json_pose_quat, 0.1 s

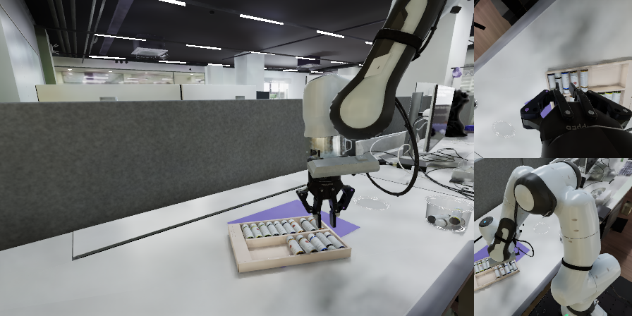R 460 24 89, -8 -3 -100, 57 82 -7, 31. Camera 146 504 383, 80 -55 -23, -57 -82 -3
{"arm": {"position": [0.460, 0.024, 0.089], "rotation": [0.035, -0.301, -0.953, 0.025], "gripper": 0.031}}

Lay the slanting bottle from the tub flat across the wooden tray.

{"arm": {"position": [0.440, -0.038, 0.094], "rotation": [0.033, -0.364, -0.930, 0.047], "gripper": 0.032}}
